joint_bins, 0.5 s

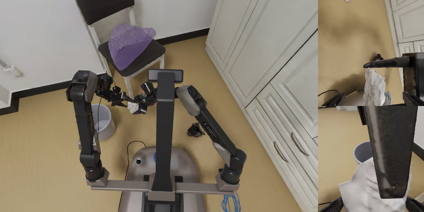R joints 55 139 -118 16 7 -44, 322 173 414, 1 70 -71, 100 -2 0, 73. L joints -2 99 -61 20 -44 -3, 328 203 450, 1 -71 -70, -2 -70 71, 75. Camera -182 17 1347, 49 1 -87, 2 -100 0

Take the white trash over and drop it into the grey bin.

128 128 128 128 128 128 87 124 130 132 119 130 124 201
